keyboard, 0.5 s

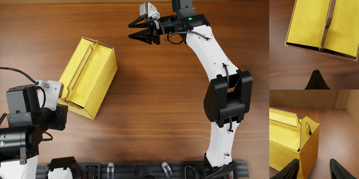R -10 674 429, -96 26 -1, -1 0 100, 38. L -237 684 162, 5 87 49, 99 4 -16, 0. Camera 917, 0 95 31, 100 0 0

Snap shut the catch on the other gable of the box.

-
